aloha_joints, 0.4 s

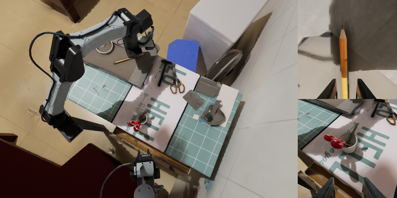R joints 55 53 21 1 3 2, 181 -61 140, 53 68 -51, 79 -62 0, 32. L joints -1 136 118 -72 0 26, 461 301 59, 0 0 -100, -45 -89 0, 23. Camera 236 -34 815, 16 16 -97, 71 -70 0
[-0.023, 2.368, 2.056, -1.259, 0.005, 0.446, 0.23, 0.968, 0.928, 0.366, 0.018, 0.054, 0.030, 0.32]

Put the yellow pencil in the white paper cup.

[-0.022, 2.366, 1.980, -1.175, 0.002, 0.449, 0.22, 0.968, 0.928, 0.366, 0.018, 0.054, 0.030, 0.33]
